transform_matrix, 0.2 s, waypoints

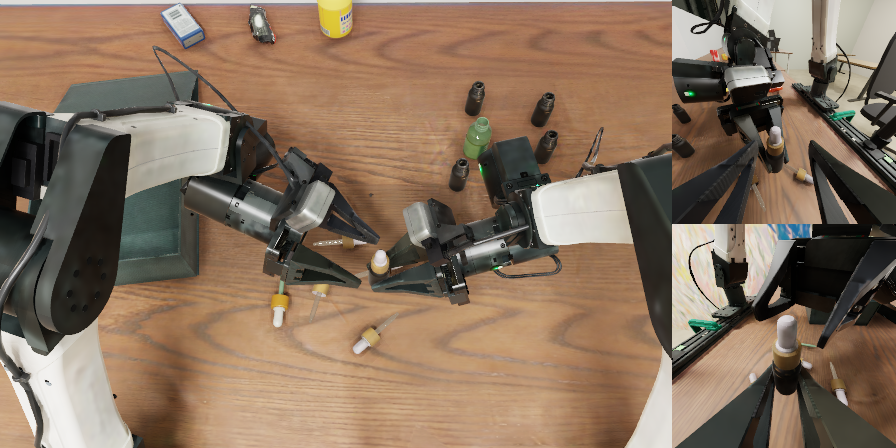R 248 -11 86, -22 95 -23, 97 22 -1, 22. L 247 13 136, -33 -92 -20, -94 32 8, 52. Camera 6 -4 711, 44 7 -90, 5 -100 -5
right matrix: -0.040 0.975 -0.220 0.248 0.231 0.224 0.947 -0.011 0.972 -0.014 -0.234 0.086; gripper: 0.022
left matrix: 0.014 -0.943 -0.333 0.247 -0.215 0.322 -0.922 0.013 0.976 0.085 -0.198 0.136; gripper: 0.052

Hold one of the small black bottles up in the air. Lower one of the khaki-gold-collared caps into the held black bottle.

right matrix: -0.040 0.975 -0.219 0.248 0.245 0.222 0.944 -0.012 0.969 -0.016 -0.248 0.083; gripper: 0.010
left matrix: -0.042 -0.973 -0.227 0.255 -0.207 0.231 -0.951 0.033 0.977 0.007 -0.211 0.144; gripper: 0.053
